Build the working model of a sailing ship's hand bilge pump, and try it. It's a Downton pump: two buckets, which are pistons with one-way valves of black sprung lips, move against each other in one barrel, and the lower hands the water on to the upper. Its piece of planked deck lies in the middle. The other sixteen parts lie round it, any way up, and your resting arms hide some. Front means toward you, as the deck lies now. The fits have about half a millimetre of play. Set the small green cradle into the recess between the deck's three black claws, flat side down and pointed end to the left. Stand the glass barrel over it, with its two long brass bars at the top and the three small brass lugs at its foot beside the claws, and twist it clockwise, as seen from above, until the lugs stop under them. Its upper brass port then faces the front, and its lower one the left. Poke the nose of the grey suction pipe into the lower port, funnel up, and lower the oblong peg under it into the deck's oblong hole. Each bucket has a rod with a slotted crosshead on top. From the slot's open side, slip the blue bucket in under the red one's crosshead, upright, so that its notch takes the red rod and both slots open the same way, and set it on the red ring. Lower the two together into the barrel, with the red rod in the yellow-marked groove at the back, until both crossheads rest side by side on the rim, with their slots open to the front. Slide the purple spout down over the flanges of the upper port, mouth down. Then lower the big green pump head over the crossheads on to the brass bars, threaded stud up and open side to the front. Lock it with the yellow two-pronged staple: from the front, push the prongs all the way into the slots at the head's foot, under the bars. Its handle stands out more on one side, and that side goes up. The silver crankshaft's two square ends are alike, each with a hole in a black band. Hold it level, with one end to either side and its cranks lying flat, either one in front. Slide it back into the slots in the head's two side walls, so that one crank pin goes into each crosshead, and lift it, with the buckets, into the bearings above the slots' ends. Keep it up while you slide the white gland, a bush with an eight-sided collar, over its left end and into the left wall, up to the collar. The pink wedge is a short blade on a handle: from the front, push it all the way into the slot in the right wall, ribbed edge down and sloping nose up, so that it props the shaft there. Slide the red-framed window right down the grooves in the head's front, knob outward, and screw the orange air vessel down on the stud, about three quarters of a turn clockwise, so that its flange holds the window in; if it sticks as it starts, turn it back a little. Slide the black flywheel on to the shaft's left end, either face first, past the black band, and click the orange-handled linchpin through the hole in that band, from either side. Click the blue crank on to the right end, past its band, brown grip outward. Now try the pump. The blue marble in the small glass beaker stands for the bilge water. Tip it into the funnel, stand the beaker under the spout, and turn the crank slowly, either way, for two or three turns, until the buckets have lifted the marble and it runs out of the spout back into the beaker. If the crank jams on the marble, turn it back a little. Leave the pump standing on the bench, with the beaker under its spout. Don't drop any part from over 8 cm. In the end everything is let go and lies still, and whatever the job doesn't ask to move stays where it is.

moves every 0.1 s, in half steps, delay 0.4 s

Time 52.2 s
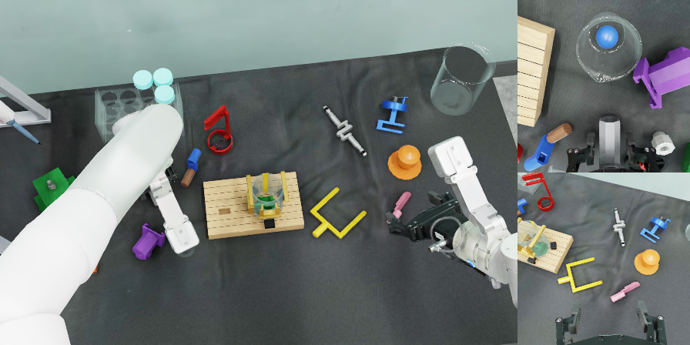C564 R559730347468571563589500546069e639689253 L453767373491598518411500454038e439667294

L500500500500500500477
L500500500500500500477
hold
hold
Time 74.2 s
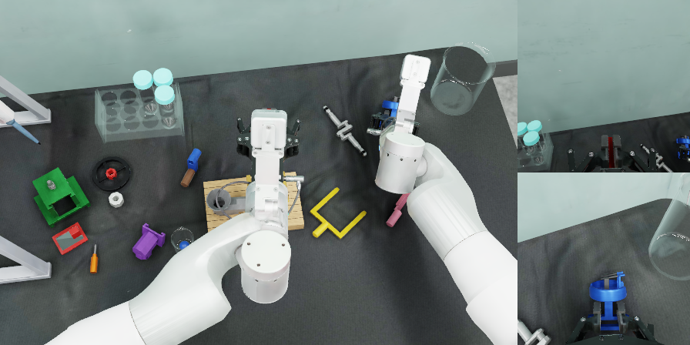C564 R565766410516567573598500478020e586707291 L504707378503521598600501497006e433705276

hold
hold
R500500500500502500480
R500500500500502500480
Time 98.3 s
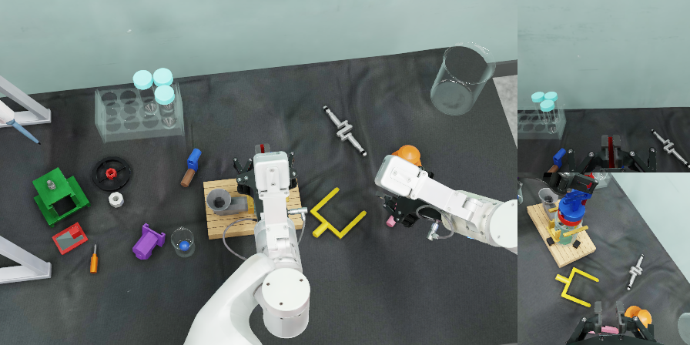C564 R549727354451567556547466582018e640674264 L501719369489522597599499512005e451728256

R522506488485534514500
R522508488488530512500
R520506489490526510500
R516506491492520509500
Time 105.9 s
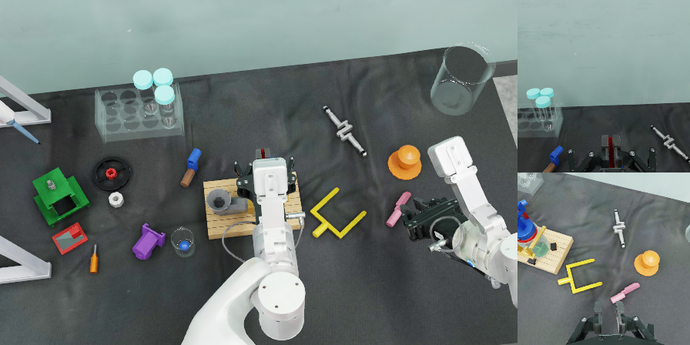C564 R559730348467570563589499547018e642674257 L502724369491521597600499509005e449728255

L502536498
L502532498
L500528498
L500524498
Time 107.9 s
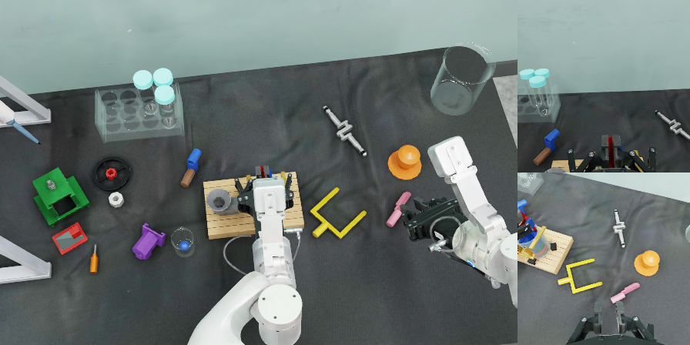C564 R559730348467570563589499547018e642674257 L502738369491522597600500509005e448729253

hold
hold
hold
L500500500500500500514
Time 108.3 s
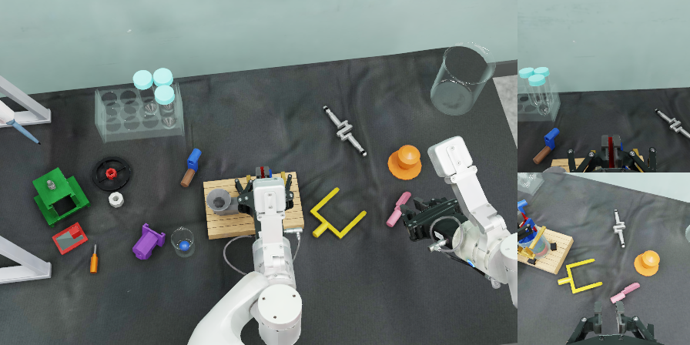C564 R559730348467570563589499547018e642674257 L502739369491523597600500509005e448729253

L500500500500500500513
L500498502500500500511
L497494504
L497494504
L497494504
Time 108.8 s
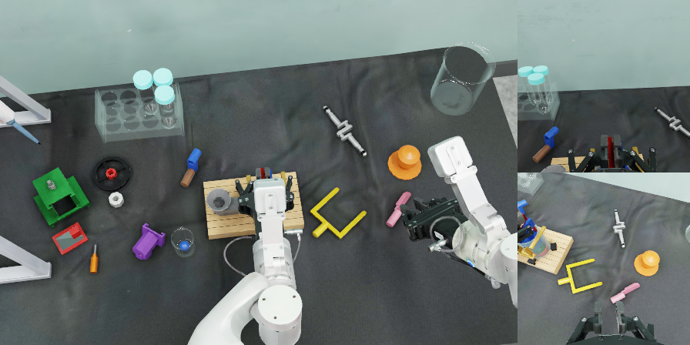C564 R559730348467570563589499547018e642674257 L502740369492524597600500509015e448729253

L498496502
L501492482
L502490462
L505494448
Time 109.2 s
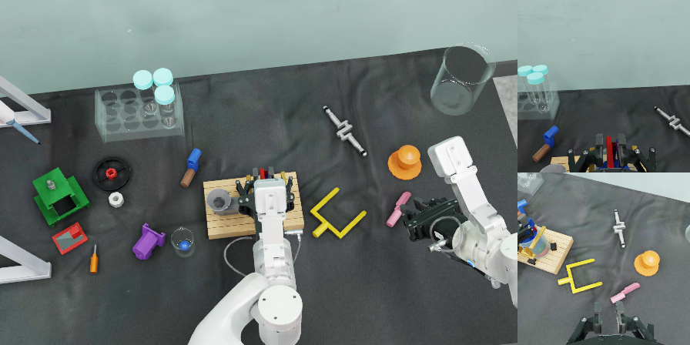C564 R559730348467570563589499547018e642674257 L502740369492524597600500509017e448729252

L505496444498502502500
L490496439489508504500
L475498435481512507500
L470496452485508504500e468500460
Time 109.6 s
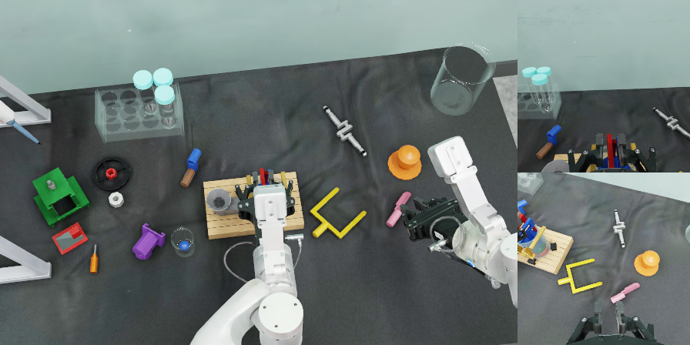C564 R559730348467570563589499547018e642674257 L502737363491523597600499509017e446729249

L459498465485508504500e462496459
L444508462479512505500
L437504467481512505500
L434504470483512505500
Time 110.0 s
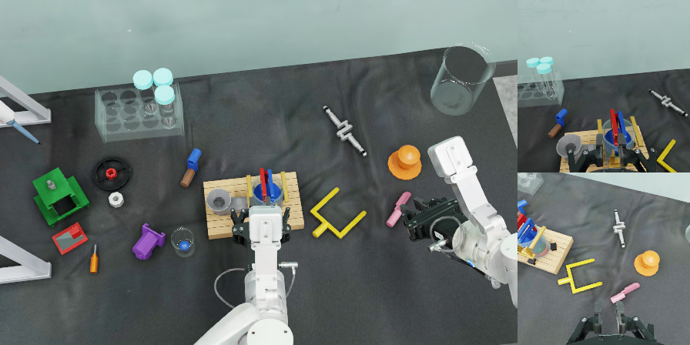C564 R559730348467570563589500547018e642674257 L499736352496531595600503503017e439729243

L429508474481514507500
L427508477483512507500
L426508483483512507500
L426514483481514507500
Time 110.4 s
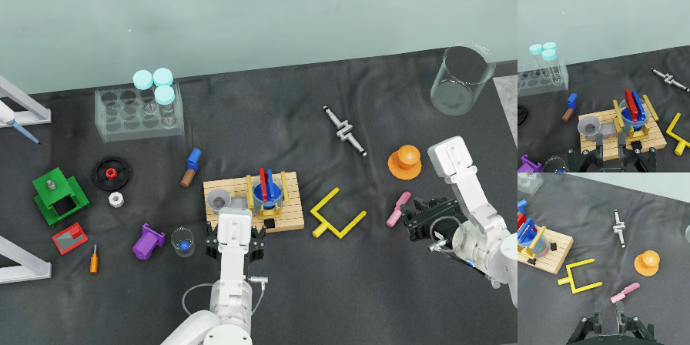C564 R559730348467570563589500547018e642674257 L489738345505545589600505492017e428725236

L423512487483514507500
L423516487483514507500
L421522489481514507500
L424522491483512507500
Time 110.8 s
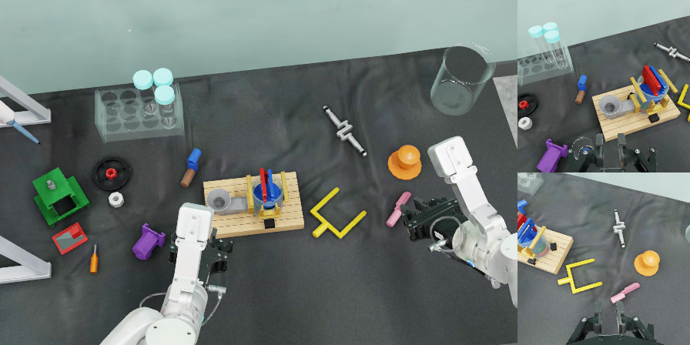C564 R559730348467570563589500547018e642674257 L476740341512557581598506480017e414715232

L425526497483514507500
L425530499481518505500
L430526504483512505500
L448532509485510506500
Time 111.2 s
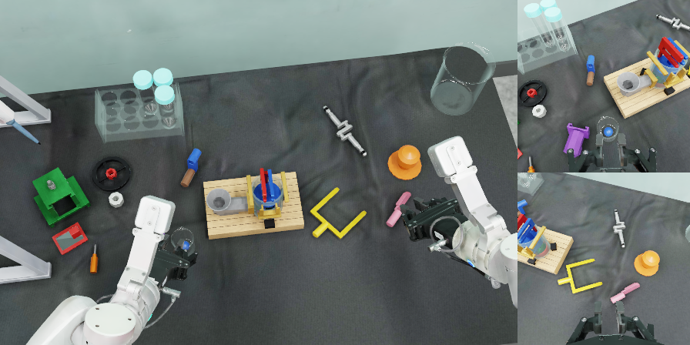C564 R559730348467570563589499547018e642674257 L463744338520568571595506468017e403702229

L467536513487512504500
L471536513487510502500
L478530510489508502500
L486518508494504501500
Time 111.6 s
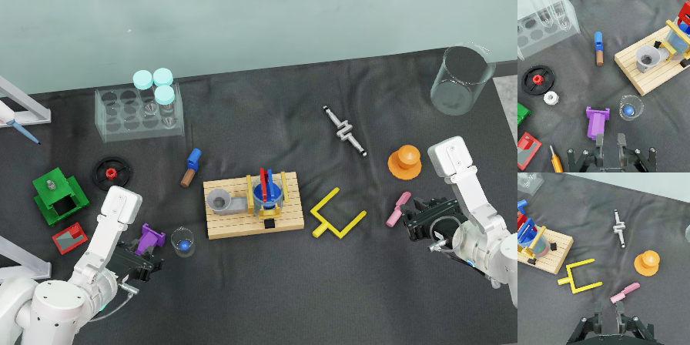C564 R559730348467570563589499547018e642674257 L452749339526576560590503457017e398693231

L497514508
L503516509498502500500
L505518507
L503514509
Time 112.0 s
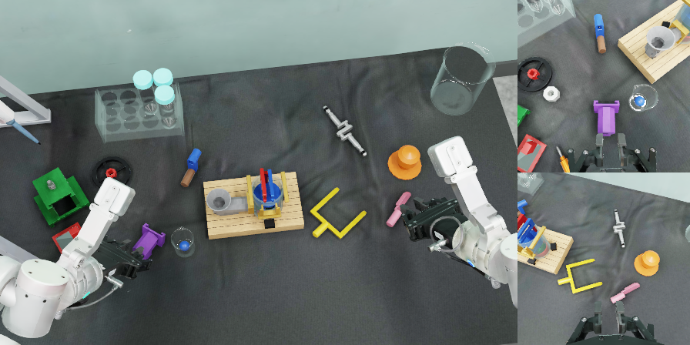C564 R559730348467570563589499547018e642674257 L448755341529580553587501451017e398692234

L505514507498502502500
L505516507
L503512505
L502508502e497494506
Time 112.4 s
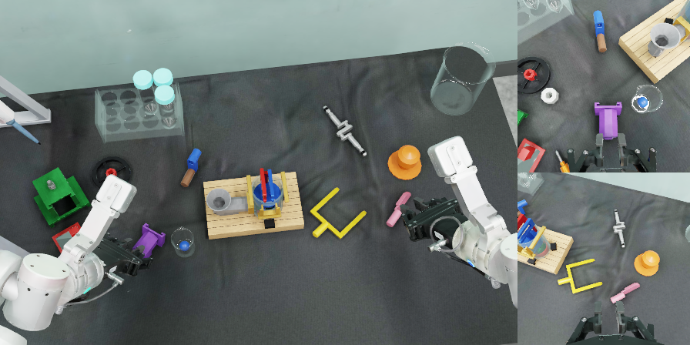C564 R559730348467570563589499547018e642674257 L448757342529580552587501450017e399694236

Le497490506
L496502501
L496502499
L496502499
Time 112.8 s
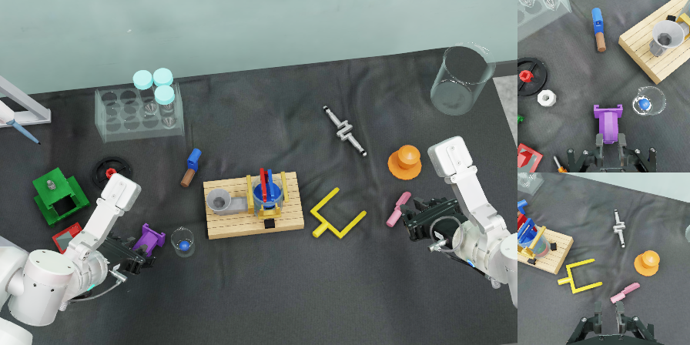C564 R559730348467570563589499547018e642674257 L450759343530581551586500449017e400694238

L496502499
hold
hold
hold
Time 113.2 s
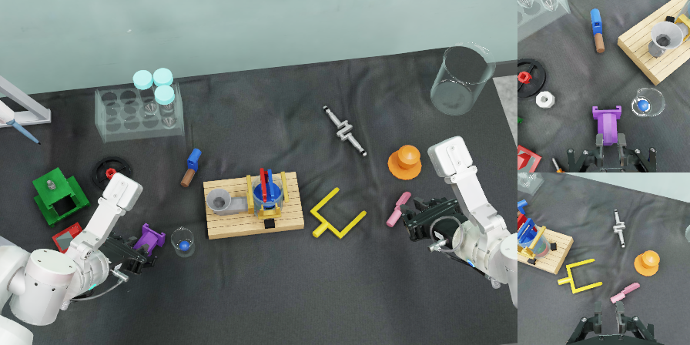C564 R559730348467570563589499547018e642674257 L450759343529581551586501449017e400694239

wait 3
L503508507500500500523
L504518513500500498523
L510524514498500498515
L510522512
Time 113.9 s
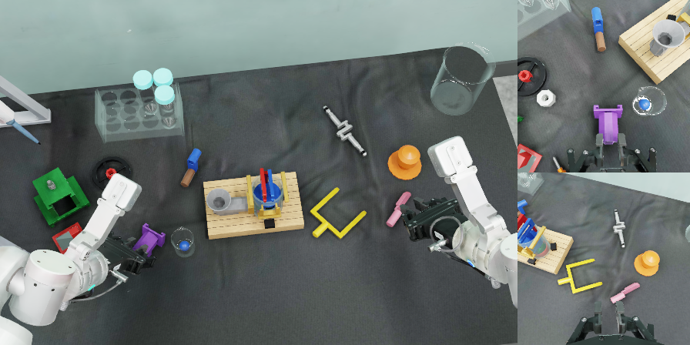C564 R559730348467570563589499547018e642674257 L449759343529581551586501450017e400694239

L510516510
L509512508
L509512508
L509512508
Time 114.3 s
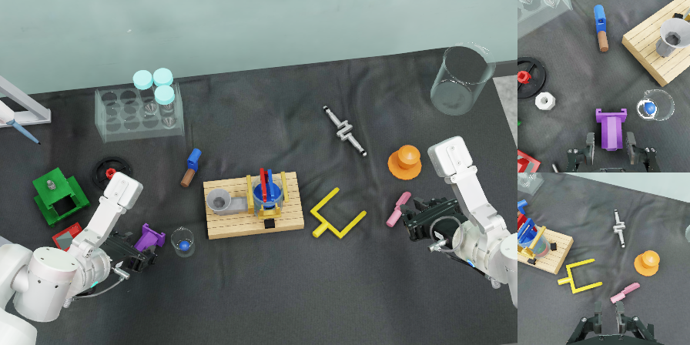C564 R559730348467570563589499547018e642674257 L450763346529581551587500450039e401696241

L509512508
L507510507
L506506503
L504502501
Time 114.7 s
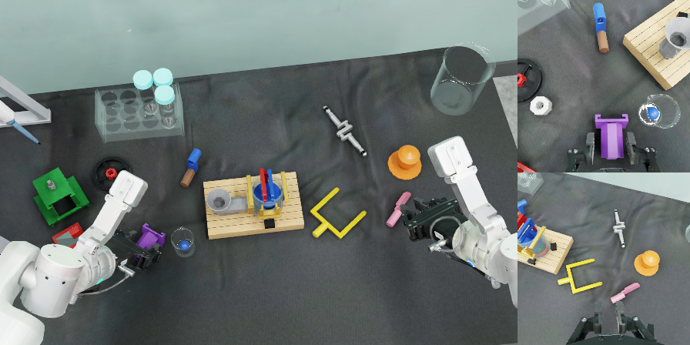C564 R559730348467570563589499547018e642674257 L451766347529581550587500450039e403698242

L504500501
L504500501
L504500499
hold
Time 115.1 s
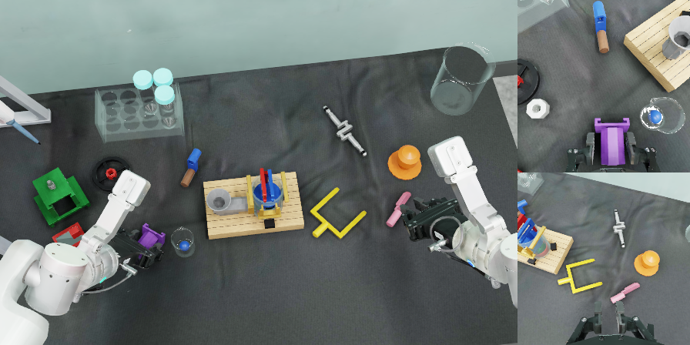C564 R559730348467570563589499546018e642674257 L451767348529581550587500450039e403698243

hold
L502500498500500500460
L502500500500500500460
L500500500500500500473
L500500500500500500474
L500500500500500500474
L500500500500500500474
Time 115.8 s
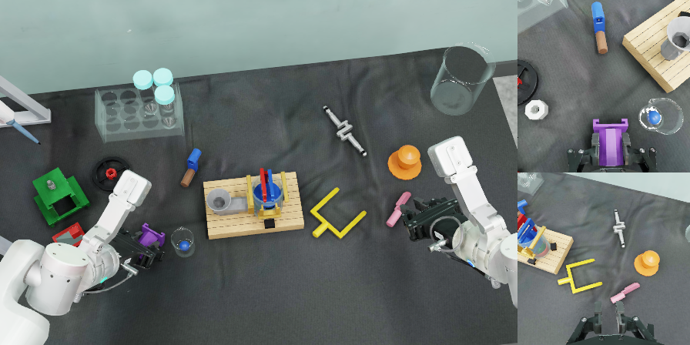C564 R559730348467570563589499546018e642674257 L452767348529581550587500450026e403698243

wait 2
L500488500
L500474500
L498466502
L497464506
L497478504
L497488504
L498496502
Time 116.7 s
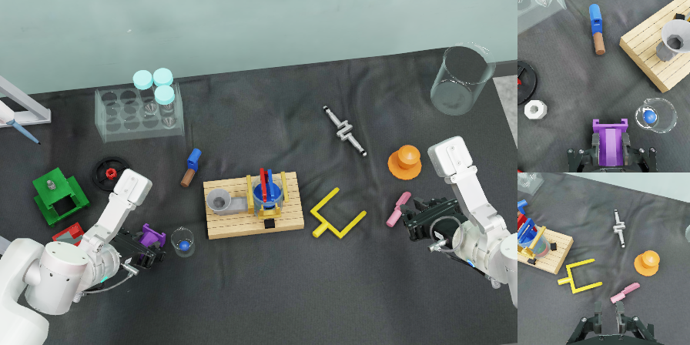C564 R559730348467570563589499546018e642674257 L452764347530582550586499450026e403698243

L498496502
L498496502
L498498502
hold
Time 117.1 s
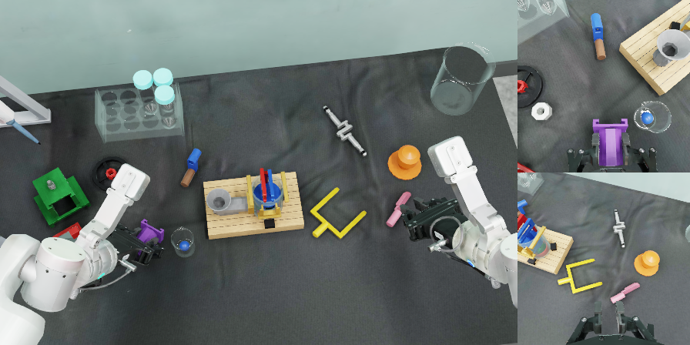C564 R559730348467570563589499546018e642674257 L452761348529581550586500450026e402697243

hold
L504476501502496500490
L508454501504492501490
L533436499508486499490
L554430495510480500490
L587434488513478496490
L601442489515476496490e554566517
L599460489511480494490e551550525
L587468492511482496490
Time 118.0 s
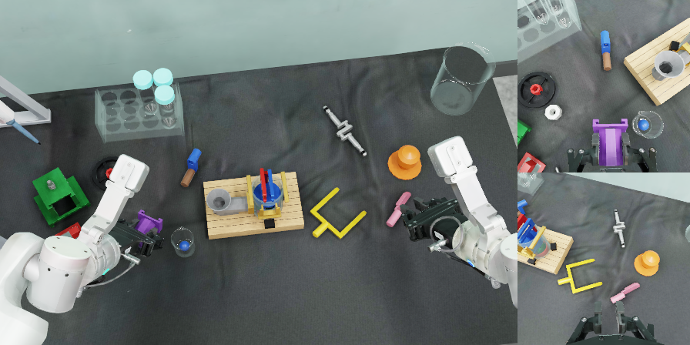C564 R559730348467570563589499546018e642674257 L456749348522579557592504460026e405701243

L584472494511484496490
L585482492511486496490e549532533
L587486492511486494490e549524535
L582484494511486496490
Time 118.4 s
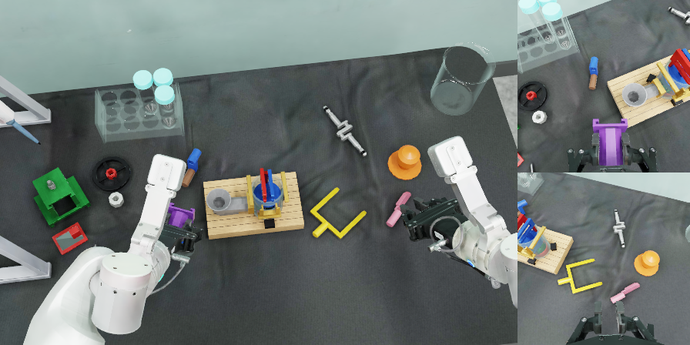C564 R559730348467570563589499546018e642674257 L471740347511573567597506478026e415712246

L584490496511484496490
L587498499513482494490
L583504500511484494490
L569524500509486493490
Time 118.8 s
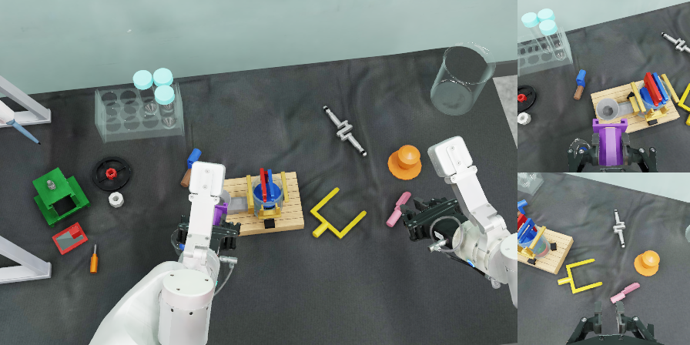C564 R559730348467570563589499546018e642674257 L485736347503567574599505491027e428720251

L552540503505488493490
L535538506505490497490e550518480
L530528505504492499490e551518476
L523524498
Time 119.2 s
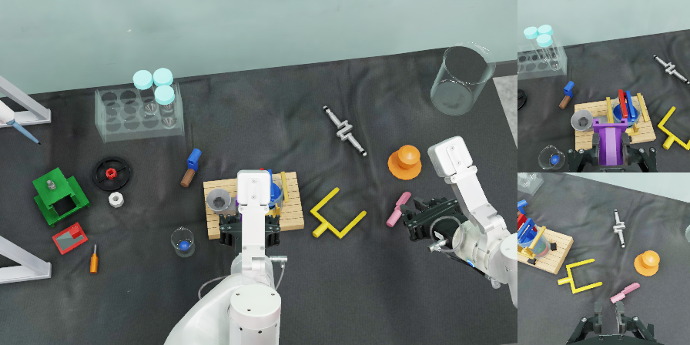C564 R559730348467570563589499546018e642674257 L499735348495558581600502504026e445728251

L512522500
L505520505500500498490
L503520505e517508481
L501520504e520510477
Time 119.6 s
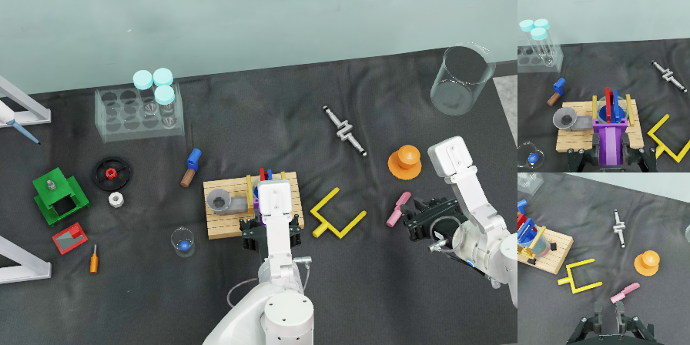C564 R559730348467570563589499546018e642674257 L504740349491556583599501510026e454731248

L504522501498498498490
L502520502
L502514500
L504510499
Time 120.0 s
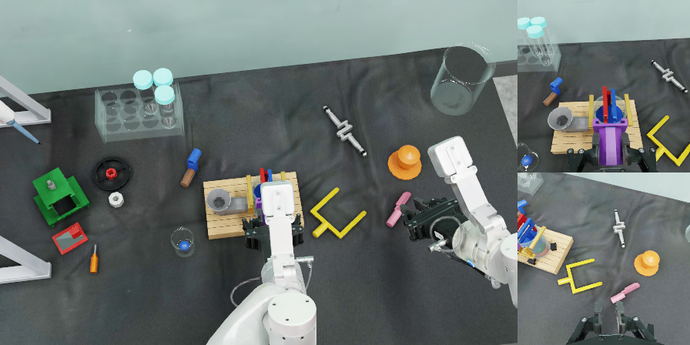C564 R559730348467570563589499546018e642674257 L505743351491555583599501510026e456732247

L502506498
L502504498
L502504498
L502504498
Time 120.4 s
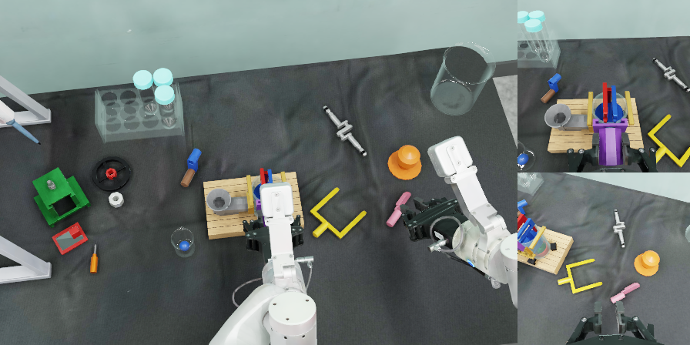C564 R559730348467570563589499546018e642674257 L505745351491555583599500511026e457733245

L502504498
hold
hold
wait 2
L502502502
